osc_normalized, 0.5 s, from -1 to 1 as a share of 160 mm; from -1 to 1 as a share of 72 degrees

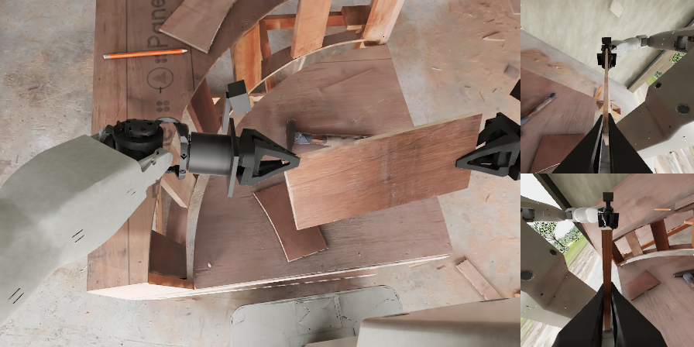R 341 -137 118, -9 98 -16, 84 -1 -54, 8. L 359 135 137, -12 -98 -14, -84 3 54, 8. Camera 163 240 618, 35 -11 -93, -13 -99 7

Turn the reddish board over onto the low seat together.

[0.033, -0.017, 0.107, -0.005, -0.524, 0.002, 1.00, -0.060, -0.012, 0.147, 0.000, -0.518, -0.005, 1.00]
